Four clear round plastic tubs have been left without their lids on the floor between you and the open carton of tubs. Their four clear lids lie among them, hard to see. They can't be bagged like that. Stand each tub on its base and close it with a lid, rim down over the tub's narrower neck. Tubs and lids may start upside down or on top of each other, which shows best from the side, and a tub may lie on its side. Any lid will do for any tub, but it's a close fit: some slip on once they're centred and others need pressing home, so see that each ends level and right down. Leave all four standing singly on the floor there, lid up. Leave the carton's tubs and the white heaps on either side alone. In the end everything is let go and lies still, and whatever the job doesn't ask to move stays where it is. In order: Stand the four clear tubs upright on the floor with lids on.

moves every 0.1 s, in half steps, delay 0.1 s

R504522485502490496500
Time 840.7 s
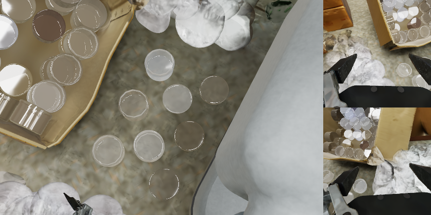C576 R522674383418555517520500598102e655628315 L442677240441560555569502572102e574632171

R511546469504482492500
R521578452504472485500
R524596438505464482500
R528604433505462482500
R529606432505464482500
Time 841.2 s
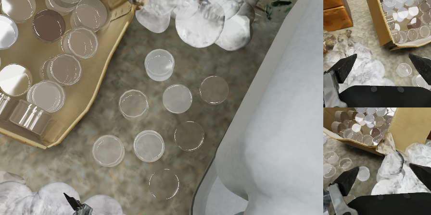C576 R526692371422563499493492599102e658622325 L442677240441560555569502572102e574632171

R528606433505464482500
R527602432505462482500
R525602433505462482500e486500579
R525600433505462482500
R527600432505460482500
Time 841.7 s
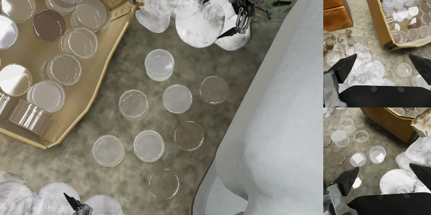C576 R532715356435574481462490592102e657621340 L442677240441560555569502572102e574632171

R524600431506460484500
R523600434506462484500
R524600431505462482500
R523600434507462481500
R523598434506462484500
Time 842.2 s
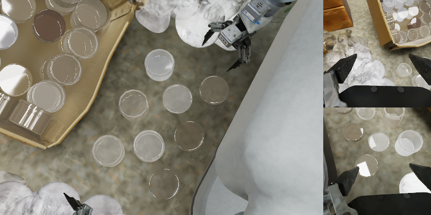C576 R538740339457584467431493572102e647629355 L442677240441560555569502572102e574632171

R517578450504470488500
R510558465503478491500
R504548481504482492500
R504548485503484493500
R503540493501488494500
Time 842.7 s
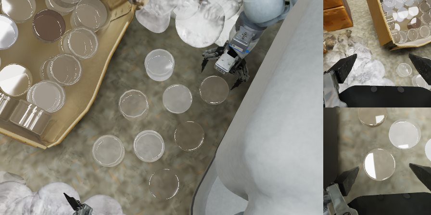C576 R542757329474589463415498553102e637640358 L442677240441560555569502572102e574632171

R502534496501490494500
R500518500502494496500
R499506498
hold
hold
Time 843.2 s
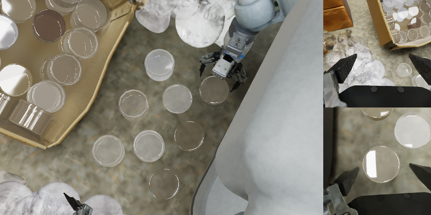C576 R542763328479590463412500548102e633645359 L442677240441560555569502572102e573631170

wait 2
R504524495 L509512503497504499500
R505546489 L519524504494508499500
R505544489 L539548508489516495500
R499534496 L551564512486522493500e484454458
R497518499 L558572514486522493500e478452457
R499506498 L561574512484522494500
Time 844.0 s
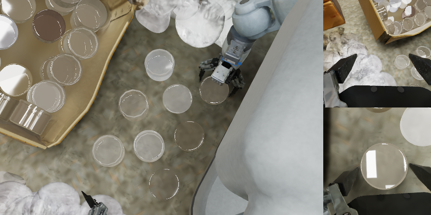C576 R542771327480591463412500548102e631649356 L450686242449565556578507562102e571626165

R500500500500500500471 L561574512484524491500
R500500500500500500471 L559572513484524491500
R500500500500500500479 L559572513484524494500
R500500500500500500481 L560572515486522493500
R500482500500500500481 L560572515486522493500
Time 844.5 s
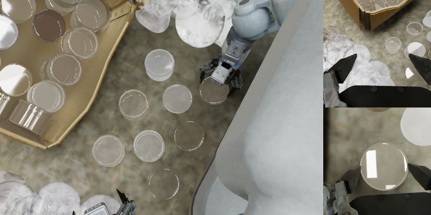C576 R542771327480591463412500548092e631649356 L464705245465576555590510543102e564620158

R500464500500500500481 L559570513486524493500
R494456502499506503490 L558570514486524493500
R489456502499510503490 L558570514484522494500
R475458509500514500490 L558570514485522496500
R456458517500518500490 L557568517487524494500
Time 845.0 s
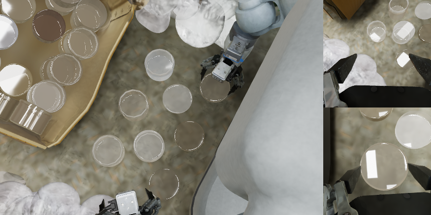C576 R541763327478591464415500552092e633646356 L478723248479585549597511522102e553621154

R425462528501522502490 L558570514486524493500
R403466535499524503490 L556568516486524493500
R389466543499528503490 L558570514484522494500
R388468545501528502490 L556570516484522494500
R390468544501528502490 L550566514486522493500
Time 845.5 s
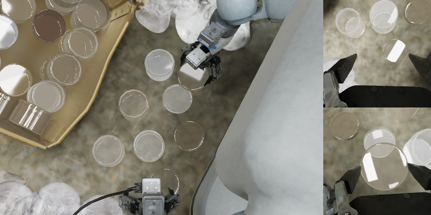C576 R521755335471591469428500569092e627652354 L492740251493592539600508500102e542629154

R393468545499528503490 L535564510487522494500
R416480537499522503490 L526564507488520496500e481548529
R442492532500518500490e460534469 L521564506488518496500e486550533
R467508527500514500490e473528463 L516558506489514495500
R476516526498514501490 L507552503491514497500
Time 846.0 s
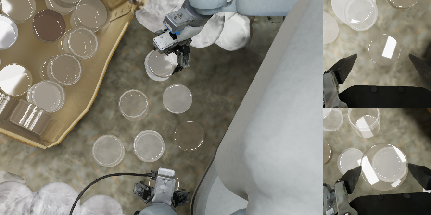C576 R501751343465590476443499582092e615662349 L501756253503596528598502481102e535640161

R493520522500510500490 L501536502493510497500
R496516515500508500490 L501522502496506498500e508520519
R500508507e494508480 L499510503e515512512
R501502502e496506483 L501504502
R501500502
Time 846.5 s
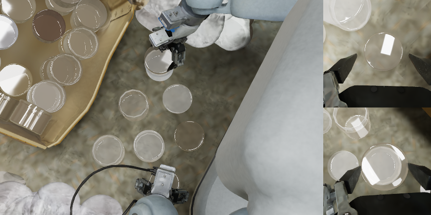C576 R499754347463590478448499586092e612665344 L501763254506597523597500475102e533646165

hold
hold
R501506497
R501514494
R499512496
R501508497e493508478
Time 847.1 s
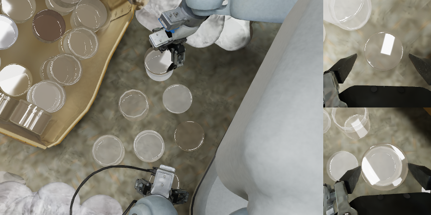C576 R499755347463590478449499586092e612665343 L501763254506597523597500475102e533646165

R499504498e492510474
R500504500
R502504503
R501504502
R500508500e493508478
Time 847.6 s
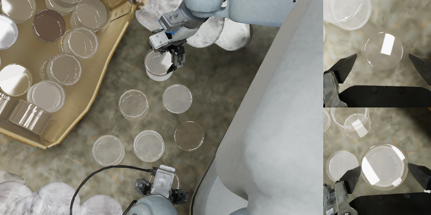C576 R499757346463590478448500586092e611667339 L501763254506597523597500475102e533646165

R500510500e491508475
R500510500
R502512503
R501510502
R503508501
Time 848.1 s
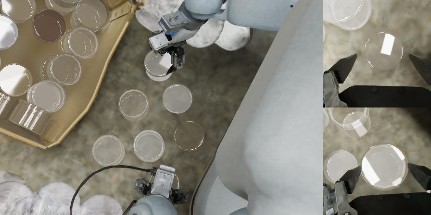C576 R498759346463590478448499586092e610668336 L501763254506597523597500475102e533646165

R501506502
R501502502
Re496504486
Re496504486
hold
hold
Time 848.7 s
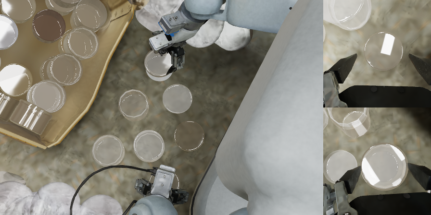C576 R498759346463590478448500586092e609668335 L501763254506597523597500475102e533646165

hold
R501500502502500499514 L500520500
R501498502502500499511 L503542501
R501482502500500500508 L503542501
R499464498 L503534501e518518519
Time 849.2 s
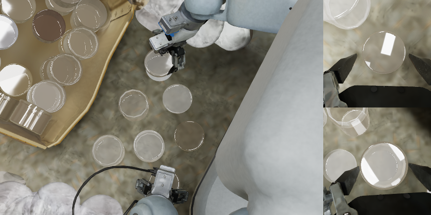C576 R499759347463591479449499586100e609668335 L502768254506597524597500475102e534648167

R497462492498496501500 L498516501e519512514
R497468485499490503500 L500504500
R503474469496484505500e507498496 L496500498501498502470
R509474453493480504500e512496492 L500500500501500502470
R517486446493480504500 L502500499500500500478
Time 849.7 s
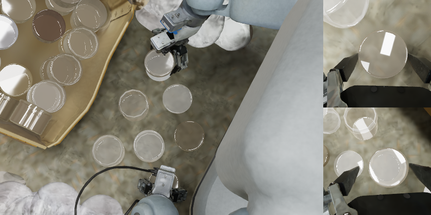C576 R500752342464589473442500581101e612667336 L502771254506597524597500476093e537650169

R522496442494478506500 L502500499500500500481
R532506426493474504500 L500482500500500500481
R537508415492472506500 L500464500500500500481e517490493
R538510410491470504500 L493448504e521486491
R539512411491470504500 L493442507
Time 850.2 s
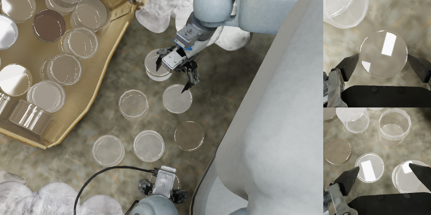C576 R508753323468585459423502564101e617665335 L502765254507597523597499475092e537648168

R539512414492470506500 L472430516
R543514413492470506500 L455420526
R542512415491470504500 L423428544e473524521
R542512415491470504500 L407442555e466544539
R534514432493476504500 L394460561
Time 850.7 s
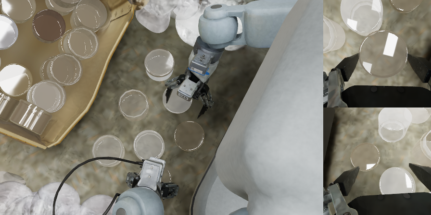C576 R516756304475580446410501544101e619663335 L493751259508597523597498475092e534649169

R525514447495480503500 L390472562
R517514465497484502500 L393498559e438554570
R511516476497488502500 L397516559e443552581
R504522485497488502500 L413530550
R504526488497488502500 L425536538
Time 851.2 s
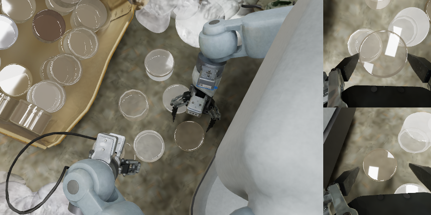C576 R521760293481578440404500530101e618664336 L468748273506597524597500475092e520661184

R501520494498492501500 L455532526
R502514496497494499500 L469522516
R499506498 L486510507
L495502503
R498498497
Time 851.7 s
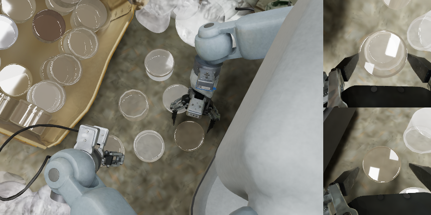C576 R522764293484576437403500524101e614665337 L459754278506597524597500476092e513665192

R499496496
R499496496
R498496497
R498498497
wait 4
L504502502
L509502503
L508506502
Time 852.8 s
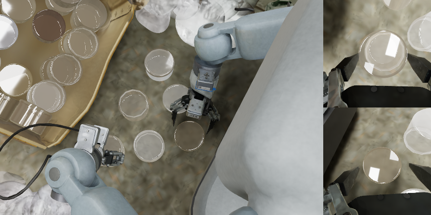C576 R522764292484576437403500524101e614666337 L459754279505597524597501475092e513665192

L506510498
L503510498
L503508498e511506509
L502506496e514506510
L502506496
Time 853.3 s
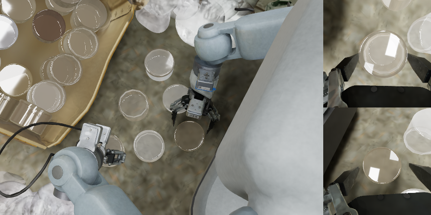C576 R522764292484576437403500524101e614666337 L460755279505597524597501475092e514666193

L501506494
L502506496
L501510494
L501514494
L500518493
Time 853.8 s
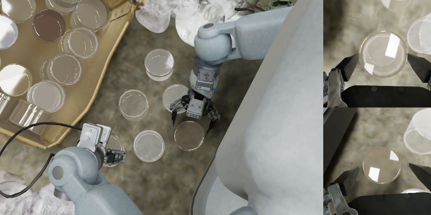C576 R522764292484576437403500524101e614666337 L461756280506597525597500475092e515666194

L497520492
L496516493
L496514493e511506509
L496514493e512506511
L496510493
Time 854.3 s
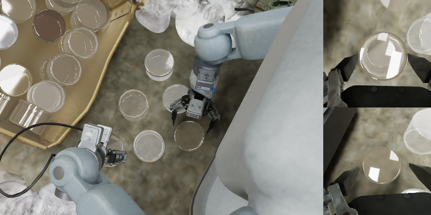C576 R522764292484576437403500524101e614666337 L461757280507597525597500475093e516667195

L496506493
L496506493
L496506493
L496506493
L496506493
L496506493
L496506493
L496506493
L496506493
L496506493
L496506493
L496506493
L496506493
L496506493
L498502497
L498496501500500500490
L496496498
L496498493
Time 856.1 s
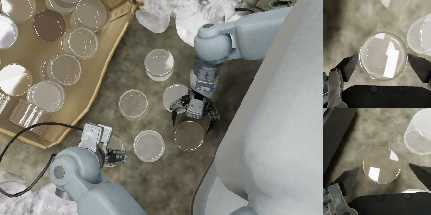C576 R522764292484576437403500524101e614666337 L461757280506597524597500475092e517667196

L496502493506500498490
L497504495512500497490
L498510487512498497490
L498510487512498497490
L501512490511498495490
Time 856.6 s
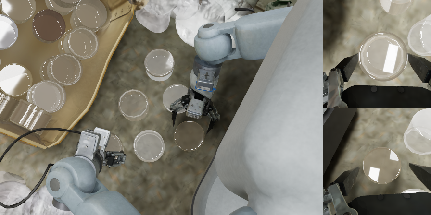C576 R522764292484576437403500524101e614666337 L460757280508593535597501474092e519667194

L503512491511498495490
L502512492
L503512491
L503506493
L503504493
